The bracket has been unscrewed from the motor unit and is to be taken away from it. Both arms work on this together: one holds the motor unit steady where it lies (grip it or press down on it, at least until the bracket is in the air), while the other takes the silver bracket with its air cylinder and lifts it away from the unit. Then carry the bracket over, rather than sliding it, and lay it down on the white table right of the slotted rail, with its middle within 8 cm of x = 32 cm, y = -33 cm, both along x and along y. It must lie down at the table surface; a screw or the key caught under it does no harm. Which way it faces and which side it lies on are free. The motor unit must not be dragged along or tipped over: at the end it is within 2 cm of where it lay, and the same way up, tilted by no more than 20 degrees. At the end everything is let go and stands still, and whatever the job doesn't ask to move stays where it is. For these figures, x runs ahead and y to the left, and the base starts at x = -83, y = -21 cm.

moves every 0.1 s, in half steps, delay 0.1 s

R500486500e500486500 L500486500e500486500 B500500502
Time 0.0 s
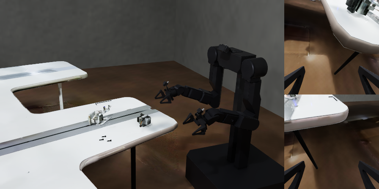C520 R526697776412536468467503594099e632709824 L564700669413537468456473586099e675710709

R500470500e501472498 L500470500e500472500
R500458500e501458498 L500456500e500458500
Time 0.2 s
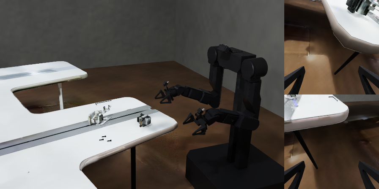C520 R526696776413536468467503594099e632709824 L565700669413537468456473586099e675710709

R500446500e501446498 L500444500e500446500
R500438500e501438498 L500436500e500438500
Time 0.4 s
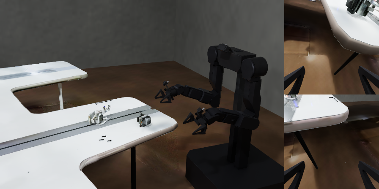C520 R526695776413536468467503594099e632708824 L565699669413537468456473586099e675709709

R500430500e501430498 L500428500e500430500
R498422499e501422498 L500422500e502422501
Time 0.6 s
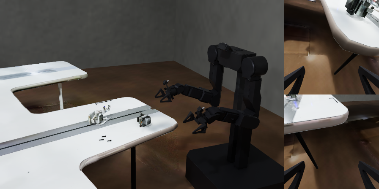C520 R526694776413538468467503594099e632706824 L565697669413538468456473586099e675707709

R498412499e503414499 L500414500e504414501
R496406499e503406499 L498408499e503406503
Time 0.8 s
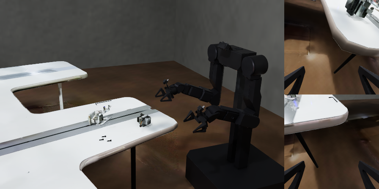C520 R526693776413539469467503594099e632705824 L565696669414539468456472585099e675706709

R495402496498500506500e503398497 L494406500e503398503
R495402496498500506500e507390498 L494404500e505390504
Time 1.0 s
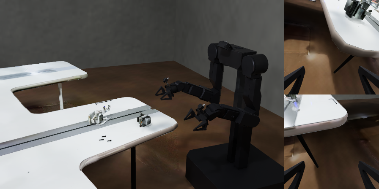C520 R527689776413539469468503595099e631703824 L566692669414540468456472585099e675704709

R495402496498498506500e511382500 L493404502e509382505
R495402496500498506500e515374501 L495406502e512374507
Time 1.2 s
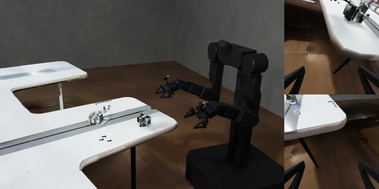C520 R527686776413539469468504595099e630701824 L566689669414540468455472585099e674703708

R492416497500498506500e516380502 L493418502e516380510
R495416496e523372502 L495420502e519372511
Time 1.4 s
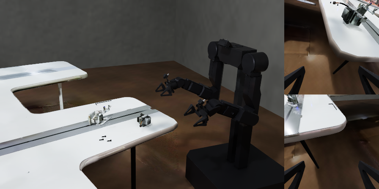C520 R526682776413539469468504595099e629700824 L565685669414539468456472585099e673701708

R494430498e525380502 L496432501e521378512
R494420498e525372501 L495422502e521370512
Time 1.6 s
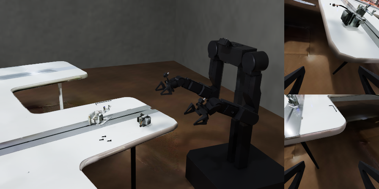C520 R526680776413539469468504595099e629698824 L566683669414539468456472585099e673700708

R494428498e525378501 L495430502e521376512
R494420498e525370501 L493420502e521368512
